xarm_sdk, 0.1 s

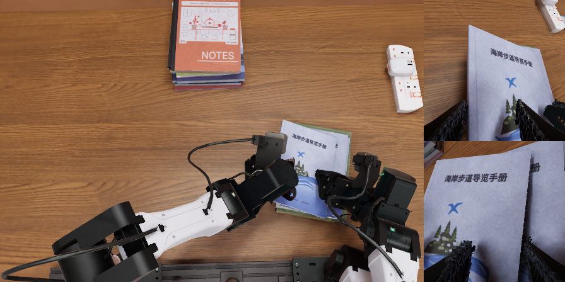R 211 -240 85, 65 27 -71, -13 -88 -46, 43. L 246 -131 109, 58 -52 -62, -32 -85 42, 43. Camera 32 35 897, 32 -1 -95, -3 -100 0
right.set_servo_cartesian([210.9, -240.3, 84.7, -147.0, -32.6, -27.8])
right.set_gripper_position(409)
left.set_servo_cartesian([246.3, -131.4, 108.7, 146.3, -41.3, 3.4])
left.set_gripper_position(405)

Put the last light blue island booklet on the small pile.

right.set_servo_cartesian([222.0, -249.1, 118.3, -139.7, -40.5, -26.2])
right.set_gripper_position(407)
left.set_servo_cartesian([232.7, -187.8, 125.9, 138.6, -41.2, 3.2])
left.set_gripper_position(407)
